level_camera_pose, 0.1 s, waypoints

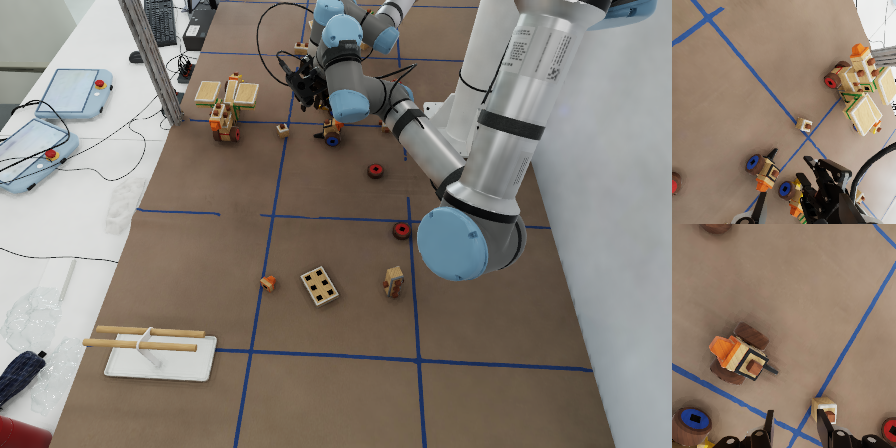R -84 887 1078, -21 97 -9, -84 -23 -50, 45. L -55 724 927, -24 84 49, -61 -52 60, 65. Camera 1007, 0 82 58, 100 0 0
R479722520479597491416477450045 L486681482476584549439448560065

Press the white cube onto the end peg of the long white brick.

R472723521474596489451477416045 L486681482476584548438449560066
